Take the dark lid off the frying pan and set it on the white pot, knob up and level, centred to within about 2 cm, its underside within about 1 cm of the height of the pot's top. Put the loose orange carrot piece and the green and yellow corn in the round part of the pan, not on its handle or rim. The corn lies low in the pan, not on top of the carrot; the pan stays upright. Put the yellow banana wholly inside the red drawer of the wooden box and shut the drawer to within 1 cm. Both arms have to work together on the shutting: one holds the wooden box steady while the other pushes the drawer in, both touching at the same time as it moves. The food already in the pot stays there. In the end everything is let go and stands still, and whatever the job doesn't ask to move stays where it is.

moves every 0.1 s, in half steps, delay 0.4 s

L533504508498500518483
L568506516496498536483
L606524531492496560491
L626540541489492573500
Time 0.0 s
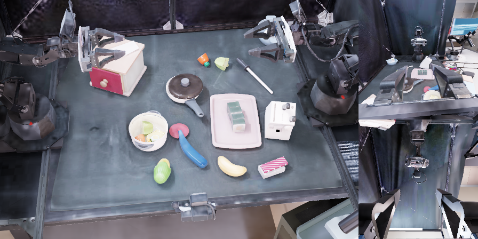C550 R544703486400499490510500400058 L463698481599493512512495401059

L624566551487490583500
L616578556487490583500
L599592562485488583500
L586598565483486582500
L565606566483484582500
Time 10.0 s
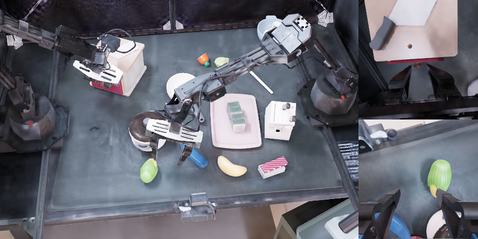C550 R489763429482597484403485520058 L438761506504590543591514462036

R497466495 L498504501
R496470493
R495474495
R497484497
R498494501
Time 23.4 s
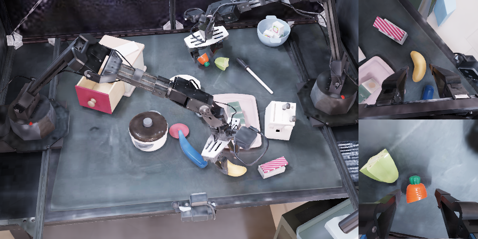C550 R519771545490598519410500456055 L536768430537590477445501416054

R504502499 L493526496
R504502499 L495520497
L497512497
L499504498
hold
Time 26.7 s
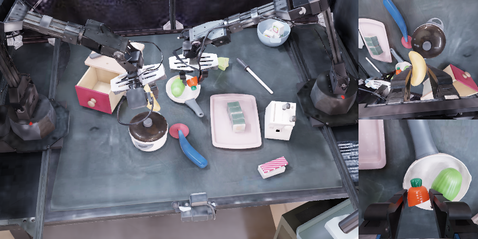C550 R509767511498598520400500492033 L475740472525596510404526490031

R503506497 L368496591527534525490
R501504496 L403522566519520523490
R501504496 L437546541510510521490
L469542518503504515490
L481530510502500511490
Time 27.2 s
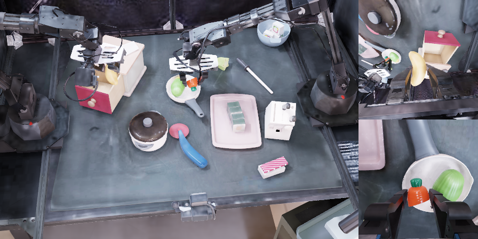C550 R509767511498598520400500491033 L446732492521594527405513529031

L488520506500498508490
L491518502498498508490
L491520502498498508490
L491518502498498508490
L493516503498498508490
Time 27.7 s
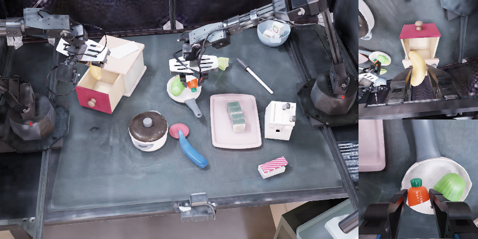C550 R509768510499598521400501491033 L437734499517593532407504537031

L498510501
L498506500
hold
hold
hold
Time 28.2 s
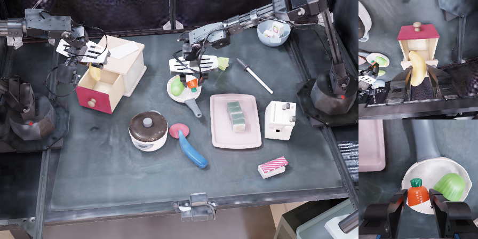C550 R509768510499598521400501491033 L436736500514594532407502536031

R500498498501500502514 L500520500502500500490
R500498500500500502508 L500542500
L502554500502500499490
L502558499503502497490
L502558499
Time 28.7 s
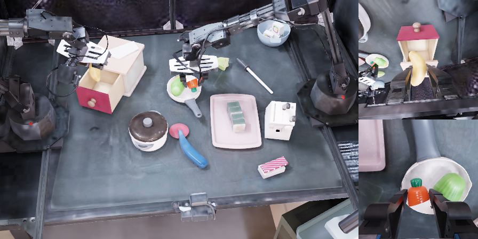C550 R509768510499598521400500491034 L435737500513594532407501536031

L502558499500502500490
L508556502482502506490
L511554505469500509490
L504552511462496512490
L504548507462496512490
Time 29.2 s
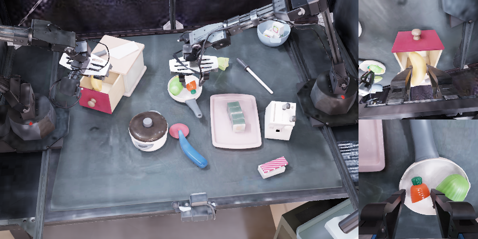C550 R509768510498598521400500491039 L435749500513594533407501536031

L507538504476496505490
L511528505490496500490
L512512503
L508502502
L504496501
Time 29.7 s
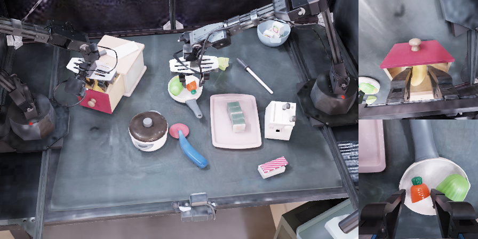C550 R509768510498598520400500491039 L435763501503599511407499537031

L504496501
L504496501
L503494503
L502496500
L501496502
L502496500
L502496500
hold
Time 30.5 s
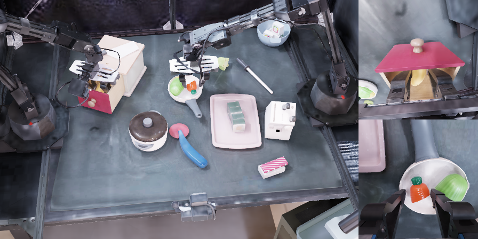C550 R509768510498598520400500491039 L436766501503600508407500537031

hold
hold
L502500500500500500514
L502500500500500500508
R495464495501500502500
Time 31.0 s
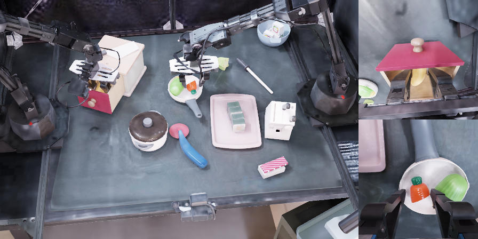C550 R509768510498598520400500491039 L436765501504600508407500537031

R490430489501500506500
R474414490502490511500 L508464510501500496500
R457418490505480513500 L514428518503500495500
R417440503512460517468 L512408519
R385456517520442521468 L506404518
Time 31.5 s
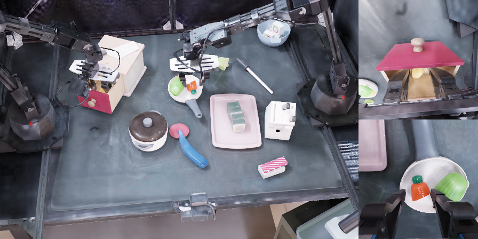C550 R509765510498598521400500491039 L436765501504600508407501537039

R367462525526434522481 L498406501504500501500
R362458528531434524500 L491410486510502502500
R359452531537436525500 L472436434526506510469
R359450531539438526500 L458460390540508515469
R368458531540446524500 L452512370550516524482
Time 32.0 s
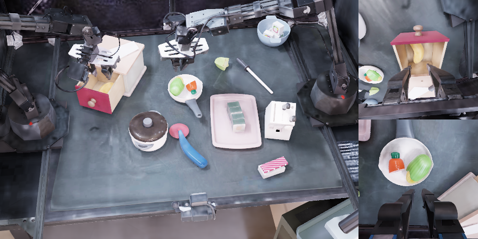C550 R494750512480594526408490463008 L438749504506599510407502536039

R376464529538452521500 L448554377559518530500
R421504523526470512500 L462600425559518530500
R459540517513486507500 L475628466557516528500
R483546510505496503500 L485612505539510519500
R492544506 L487584520524508514500
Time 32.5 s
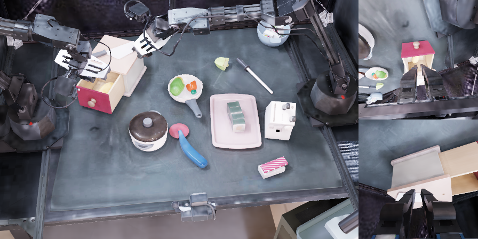C550 R465740517449580533439494421007 L432740485498594533407486535007

R497536503 L489544520511504507500
R498536501 L491520512505502503500
R500526502 L492506508
R499520504 L492504508
R500512502 L492502508
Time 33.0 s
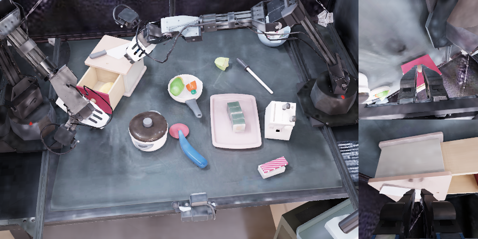C550 R457744519442574535448500414007 L428761478489579560414462534007

R499512504 L492502508
R499510504 L495502505
R500512500 L497502503
R500508502
R501508502
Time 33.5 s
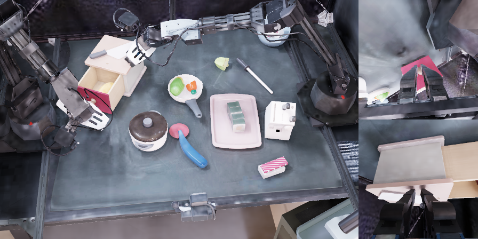C550 R457747519442574535449500414007 L428763479488579561414461534007

R502510500
R501508502
R501508502
R502508500
R501508502
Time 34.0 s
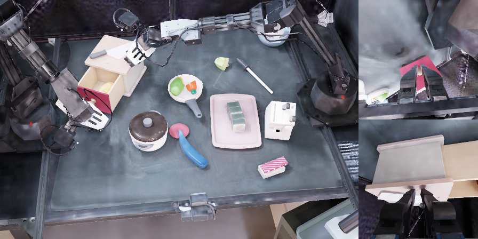C550 R457747519442574535448499414007 L427763479488578561415460534007

R501508502 L507498514
R501508502 L512496527
R501508502 L520496548
R501508502 L525496559499500498500
R501506502 L531496569
R501508502 L533498571
R501508502 L532498573
R503510503 L534496574
R501508502 L533496563
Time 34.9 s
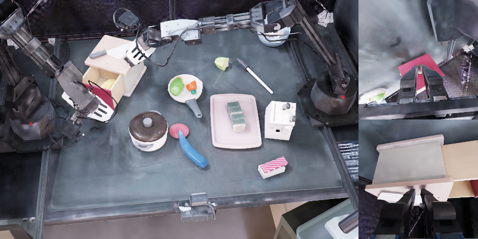C550 R457747519442574535448499414007 L431763488488578561414460533007

R501508502 L529496552
R501506502 L520496537
R501508502 L514498530502502500500
R501508502 L512498517
R501508502 L511498507
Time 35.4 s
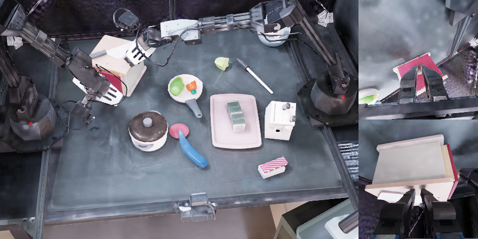C550 R457747519442574535448499414007 L436763503487578561414460533007

R502508500 L512494503
R502506500 L512494503
R502506500 L512492503
R502510500 L512494503
R502506500 L510494502
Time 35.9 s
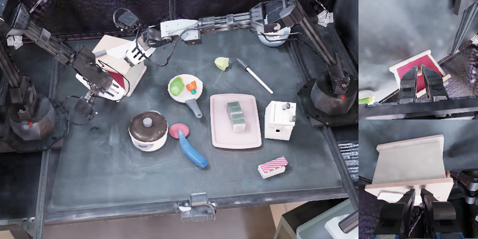C550 R457747519442574535448499415007 L437764508486578561415459533007

R502510500 L505496503
R502508500
R502508499
R502508499
R503508497
R500472498500502500500 L496492481499500498500
R499438498499500504500 L490486463499500496500
R506418493 L486472445
R511400488 L481464438499502498500
R513406489501498504500 L475470449500500502500
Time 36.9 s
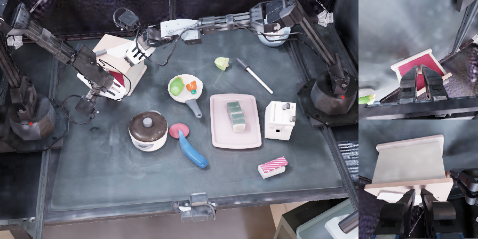C550 R457747520442574535448500415007 L438763508487578562415460533007

R509426486501498502500 L472480461499500506500
R505448489501498502533 L481492475499498506534
R498454489503498507533 L489500485497498503534
R496454489502496509521 L494502490498500501521
R494452488502496509500 L496502491
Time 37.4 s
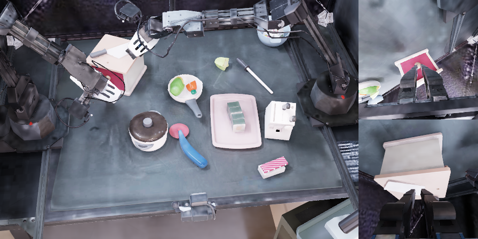C550 R460740520445576535446500416007 L435756499489578562414461533007

R495458487503496507500 L496504493
R497460487503498507500 L496504493
R495466487503496507500 L497504493
R496476491 L497504495
R498490500 L496502499
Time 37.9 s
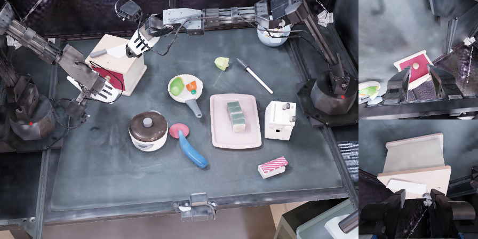C550 R461738520446576535446500416039 L434755497488578562414460533040

R500496502 L496502501
hold
hold
hold
hold
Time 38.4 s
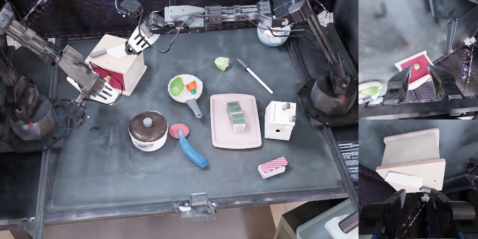C550 R460734518443574535447499415039 L434755496488578561414461534040

hold
hold
hold
hold
hold
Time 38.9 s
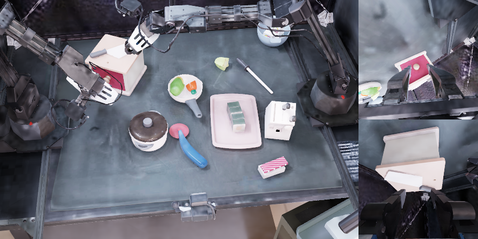C550 R460734518443574535447499415039 L433755496488578561415460534040

hold
hold
hold
hold
hold
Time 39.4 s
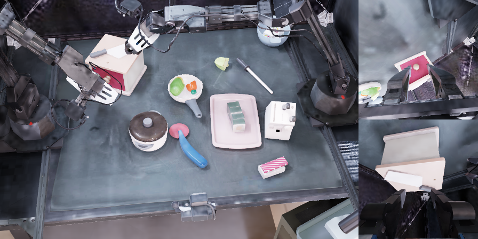C550 R460734518443574535448499415039 L433755496488578561415460533040

hold
hold
hold
hold
hold
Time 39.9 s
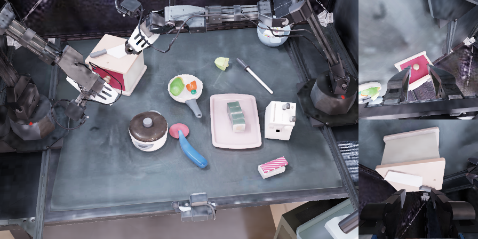C550 R460734518443574535448499415039 L433755496488578561415460533040

done
